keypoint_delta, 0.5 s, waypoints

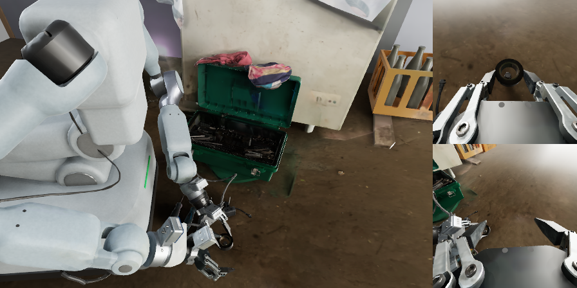R 30 730 373, 76 60 26, 33 -1 -94, 101. L 28 898 503, 52 66 -55, -73 1 -68, 56. Camera 953, 0 66 75, 100 0 0

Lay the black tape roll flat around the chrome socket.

L502525501531502529471502475
